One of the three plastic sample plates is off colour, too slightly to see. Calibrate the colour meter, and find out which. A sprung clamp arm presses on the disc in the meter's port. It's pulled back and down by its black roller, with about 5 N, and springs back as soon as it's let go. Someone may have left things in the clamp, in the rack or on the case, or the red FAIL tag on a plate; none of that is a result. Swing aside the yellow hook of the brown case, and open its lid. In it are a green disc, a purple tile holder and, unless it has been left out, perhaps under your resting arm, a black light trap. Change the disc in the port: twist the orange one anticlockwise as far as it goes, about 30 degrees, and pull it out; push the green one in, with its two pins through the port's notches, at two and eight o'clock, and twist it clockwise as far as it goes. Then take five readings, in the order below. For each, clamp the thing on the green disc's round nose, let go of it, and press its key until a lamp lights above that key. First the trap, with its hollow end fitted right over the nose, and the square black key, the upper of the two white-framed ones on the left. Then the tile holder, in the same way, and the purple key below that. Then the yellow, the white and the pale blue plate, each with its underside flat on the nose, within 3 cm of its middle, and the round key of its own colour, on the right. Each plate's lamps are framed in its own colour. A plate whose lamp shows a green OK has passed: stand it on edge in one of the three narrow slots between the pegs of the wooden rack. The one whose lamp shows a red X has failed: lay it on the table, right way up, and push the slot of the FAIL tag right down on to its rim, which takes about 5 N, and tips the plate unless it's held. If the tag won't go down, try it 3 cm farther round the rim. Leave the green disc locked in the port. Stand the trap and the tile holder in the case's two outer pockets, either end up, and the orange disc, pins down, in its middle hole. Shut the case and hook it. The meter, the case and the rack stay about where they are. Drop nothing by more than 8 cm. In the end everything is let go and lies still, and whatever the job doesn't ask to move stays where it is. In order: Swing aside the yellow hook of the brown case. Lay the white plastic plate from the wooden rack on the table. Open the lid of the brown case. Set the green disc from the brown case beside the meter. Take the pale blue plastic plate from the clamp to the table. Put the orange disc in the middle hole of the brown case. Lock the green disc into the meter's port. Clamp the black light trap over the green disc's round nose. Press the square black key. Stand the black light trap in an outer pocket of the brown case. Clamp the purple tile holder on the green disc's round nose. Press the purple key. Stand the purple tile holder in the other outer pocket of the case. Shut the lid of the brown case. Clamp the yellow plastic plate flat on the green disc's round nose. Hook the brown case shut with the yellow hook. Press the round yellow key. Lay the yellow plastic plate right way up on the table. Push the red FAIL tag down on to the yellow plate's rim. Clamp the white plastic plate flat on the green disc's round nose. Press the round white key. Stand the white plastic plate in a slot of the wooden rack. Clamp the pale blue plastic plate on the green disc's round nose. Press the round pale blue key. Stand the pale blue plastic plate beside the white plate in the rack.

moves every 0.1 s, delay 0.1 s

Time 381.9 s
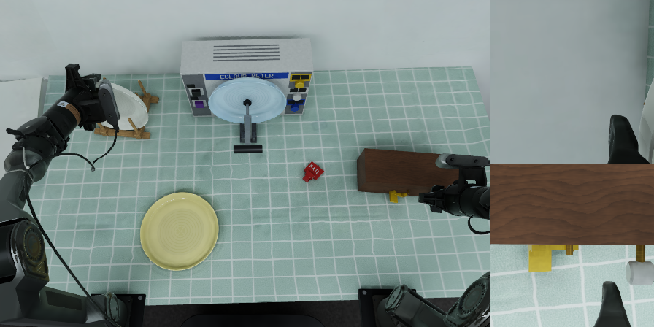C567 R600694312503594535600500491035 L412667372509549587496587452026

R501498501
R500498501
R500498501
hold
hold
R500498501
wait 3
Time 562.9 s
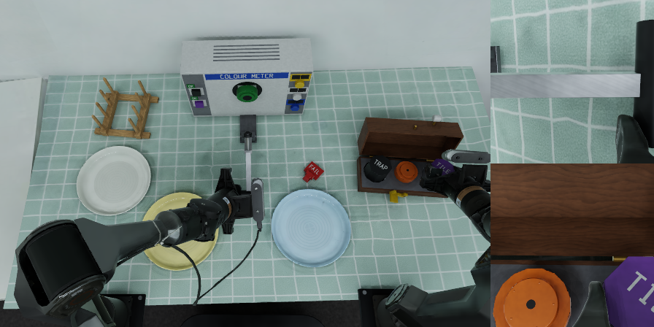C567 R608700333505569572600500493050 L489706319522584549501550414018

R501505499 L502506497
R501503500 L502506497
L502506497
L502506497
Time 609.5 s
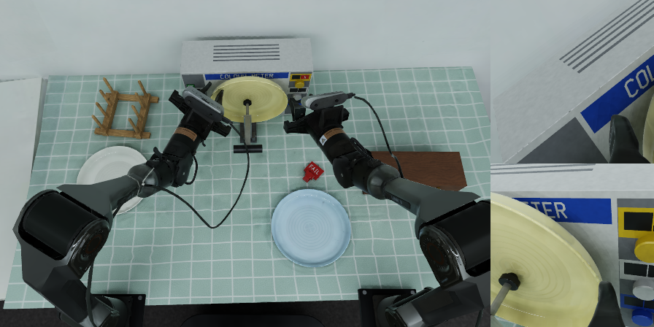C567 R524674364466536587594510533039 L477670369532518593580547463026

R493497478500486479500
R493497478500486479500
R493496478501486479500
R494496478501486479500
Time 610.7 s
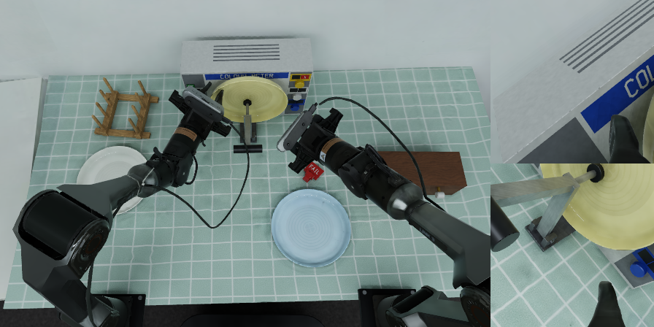C567 R521672344462562569556456570039 L477670369532518593580547463026

R497493479502486480500
R498493479502486480500
R498493479502485481500
R498493479502485481500
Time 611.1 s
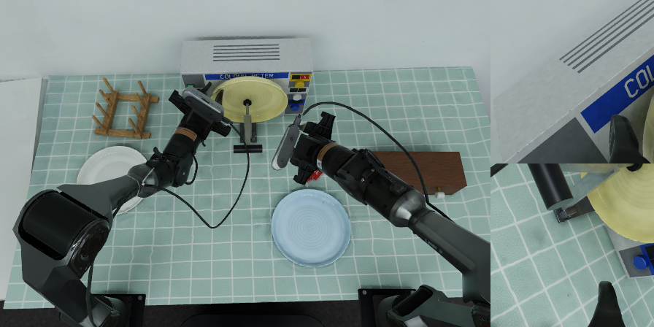C567 R520671337467570563532445577039 L477670369532518593580547463026

R496493479502485481500
R494493479502485481500
R480493483502488485500
R468494487502491489500
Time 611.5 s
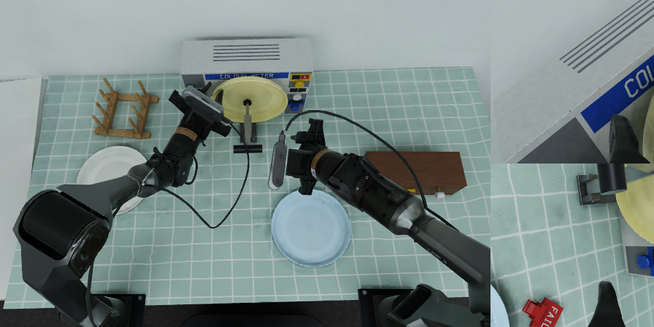C567 R518670331472575559507440580039 L477670369532518593580547463026

R468496492502495493500
R468506500500498496500 L500502500
R467513507 L500504500
R475512506 L500503500
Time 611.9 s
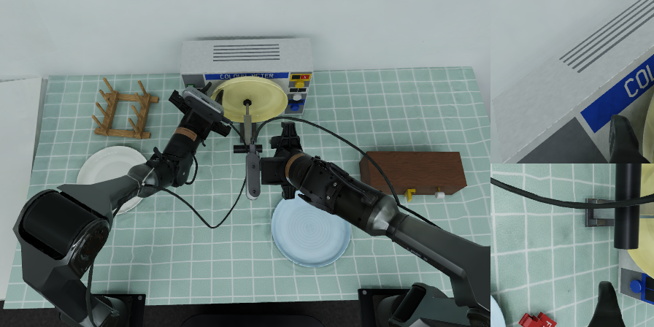C567 R506670331473576559499438579039 L477670370532518593580547463026

R484513507 L500502499500500500474
R490513509 L500502499499500500474
R490516512 L500501499499500500489
R490517514
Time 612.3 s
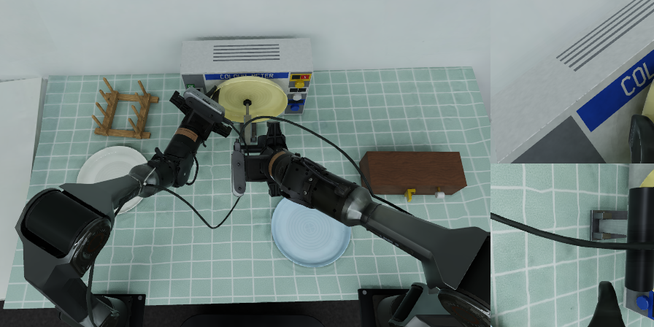C567 R503675333475577558498439579039 L478671369532518593580547463003

R493511510
R495504505
R496499502501500502461
R497498501501500502461
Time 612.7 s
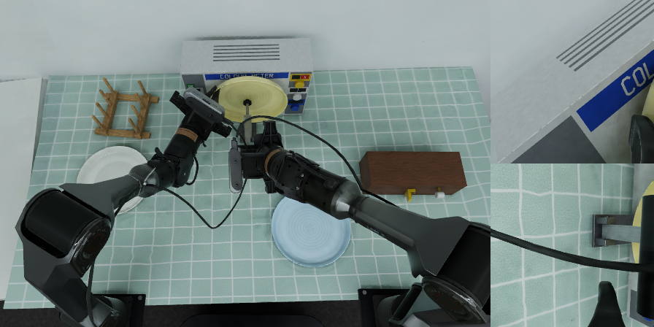C567 R502678336475577559498439579024 L478671369532518593580547463003

R497499501500500502477
R497500499500500501483
R497500499500499501483
R497500500500500501483
R497510489498500501490
R497519479496500501490
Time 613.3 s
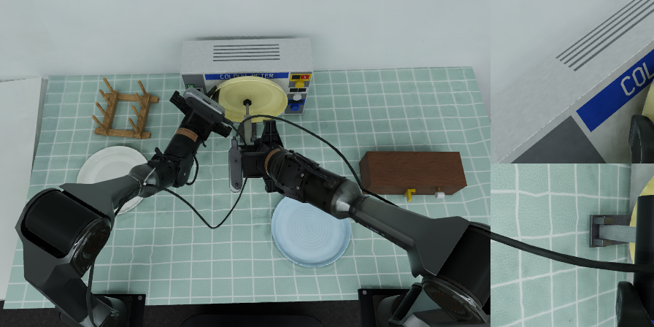C567 R502678336475577559498439579018 L478671369532518593580547463003

R498530472494500501490
R498540465492500501490
R498538468492500501490
R498543470491500501490 L496499494
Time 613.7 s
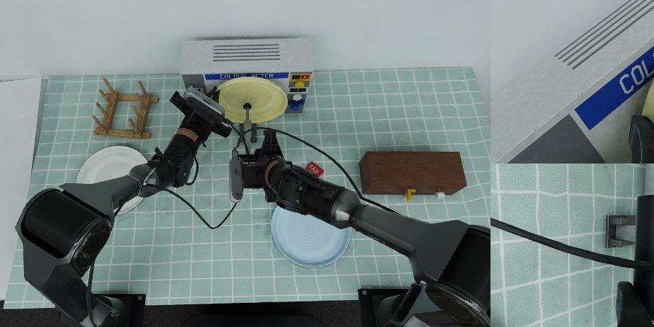C567 R502684330474577558499440580018 L478671369532519593580547462003

R498548471491500500490 L493499488
R498545475491500500490 L494498487
R498535481492500500490 L482491491
R498525487494500500490 L470484494
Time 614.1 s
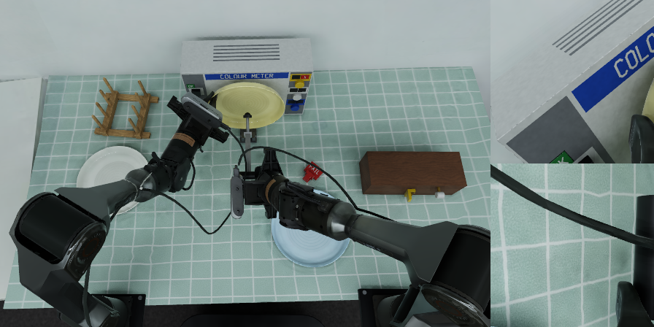C567 R502692324474580554499444583018 L475672366532521592580547462003

R498519491495500500490 L469483496
R498516493496500500490 L468485496
R498515493496500500490 L467487495
R498515493496500500490 L469488495
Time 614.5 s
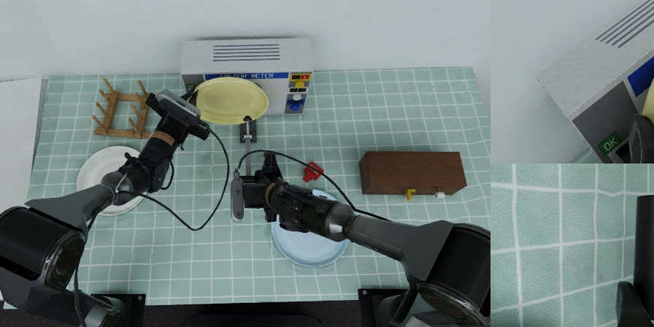C567 R502693323474580554499444583018 L463666366531519593581547464003

R498515493496500500490 L478492496
R498515493496500500490 L483494496
R498515493496500500490 L484495496
R498515493496500500490 L485494496
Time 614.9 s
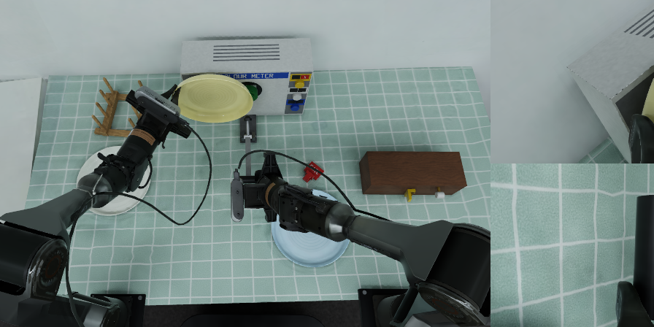C567 R502693323474580554499444583018 L456663365532518593580547463003

R498515493496500500490 L486495497
R498515493496500500490 L489496497
R498515493496500500490 L491497497
R498515493496500500490 L491498497
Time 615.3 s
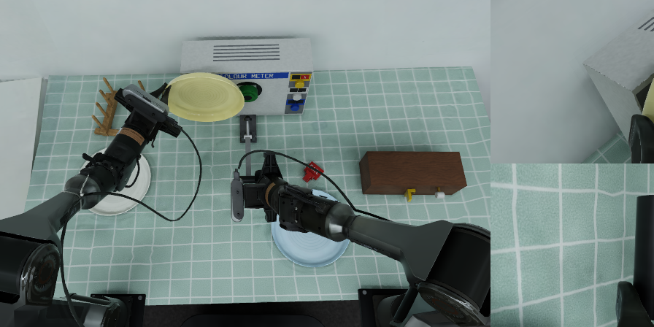C567 R502693323474580554499444583018 L452661365532518593580547463003

R498515493496500500490 L492498497
R498515493496500500490 L492498497
R498515493496500500490 L494498497
R498515493496500500490 L496499498
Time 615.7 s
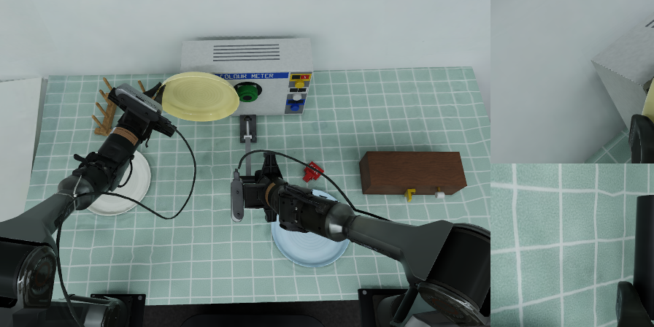C567 R502693323474580554499444583018 L449660364532518593580547463003

R498515493496500500490 L498500498
R498515493496500500490 L499501498
R498515494496500500490
R498515493496500500490
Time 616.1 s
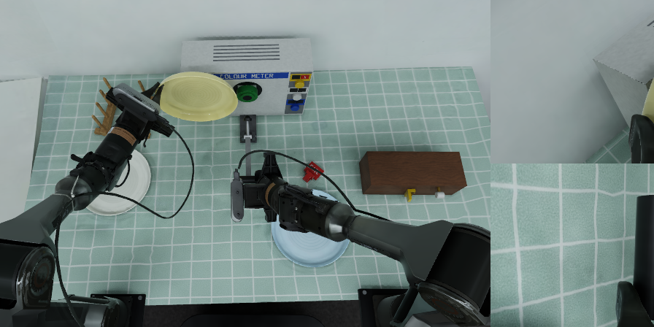C567 R502693323474580554499444583018 L449660364532519593580546463003

R498515493496500500490
R498515493496500500490
R498515493496500500490
R498515493496500500490
R498515493496500500490
R498515493496500500490
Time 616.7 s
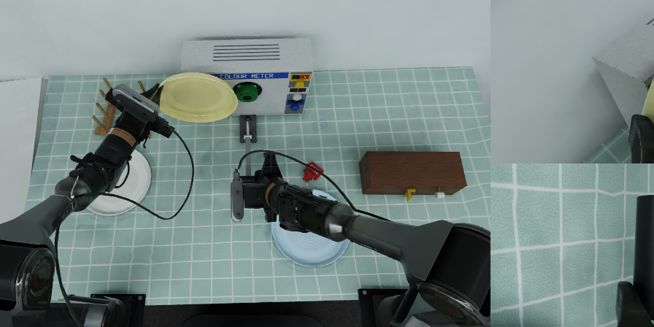C567 R502693323474580553499444583018 L449660364532519593581546463003

R498503499498500500490 L498505497497498498498
R498491505500500500490 L496510495493496497498
R497480513502500500490 L494518490488493494498
R497471520503500501490 L492523487484490492498
R497478515 L495519490488492493498
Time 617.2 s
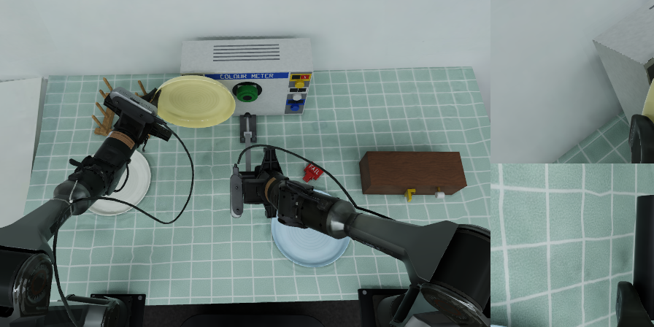C567 R502687327475579556499442582018 L446664361527527592585539464003

R497481516502499501490 L495520488487492492498
R497483517502499501490 L495522486485491491498
R497485516502499501490 L495526483482490490498
R498489514 L495528481480489490498
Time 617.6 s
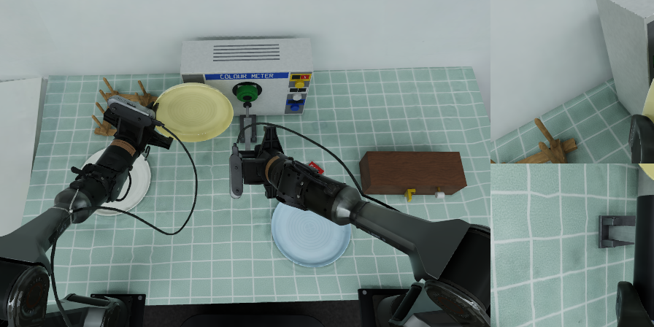C567 R502678336474576560499438578018 L444671356521539590591525468003

R498496505 L497527480480489489498
R497500500 L498526479481489489498
R497500499500500500523 L500525478481490489498
R497500499500500500523 L500524477481490489498
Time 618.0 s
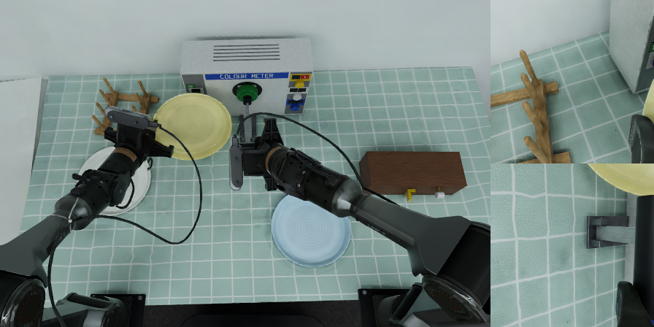C567 R502678337474576559499439579023 L443679349515556582597508477003

R497500499500500500517 L501522476481491489498
R498501499 L501522475481491488498
R503491491499501501500 L501521475481491488498
R508481483498503501500 L501521474480490488498
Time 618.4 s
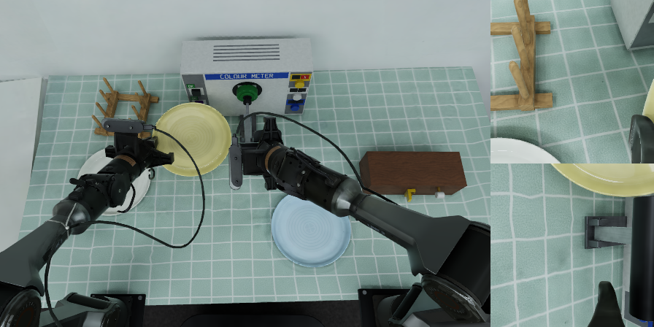C567 R502677337474576559499438579039 L442685342514569571599492488002

R514483484496510504519 L501521474480490488498
R517488489493516507519 L501520474480490488498
R518497495492520509509 L500519474481491488498
R518501497491522509500 L501519474481491488498
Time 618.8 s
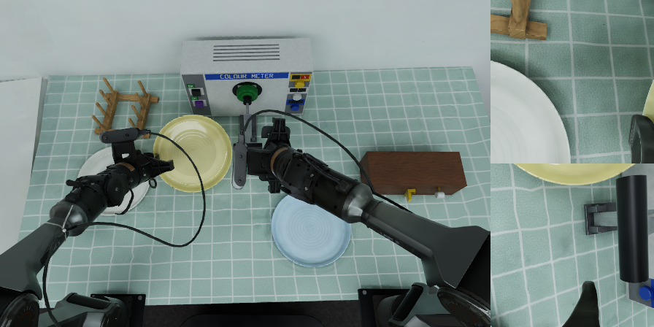C567 R506673334479578558512443581058 L442691333516581556597478504002

R518502501492523510500 L502519474481492488498
R517503502492524510500 L503521472480492488498
R515504503492524510500 L503522471479492488498
R513506503492524509500 L504523470479493488498
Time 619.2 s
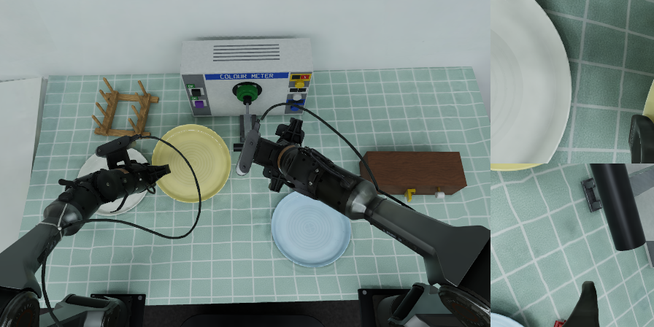C567 R512674335486581557538452579058 L442696325522588542592467520002

R512510503491524509500 L504523469479493489498
R511513503491524509500 L505523469479492489498
R511514503491524509500 L505525473481494490498
R511515503492524508500 L505527477484494491498
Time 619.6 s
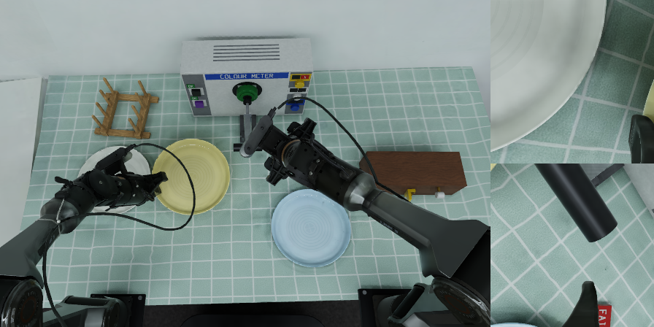C567 R516677336493585553562462569058 L442702317529592526585463537002

R511514502492524508500 L505528484489497494498
R511514501492524508500 L505527489494500496498
R511513500492524508500 L504519494497502498498
R511513499492524508500 L502510498
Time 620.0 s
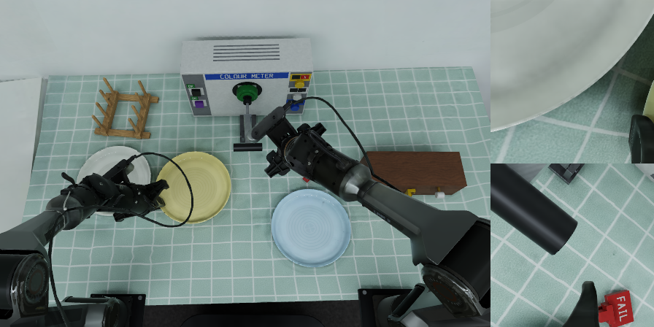C567 R519682338499588547580473553058 L444709313533592520582461543002

R511513497492524508500 L501505498
R511512496492524508500 L501504498
R512511495492524508500 L502504498
R512510494491524508500 L502504498
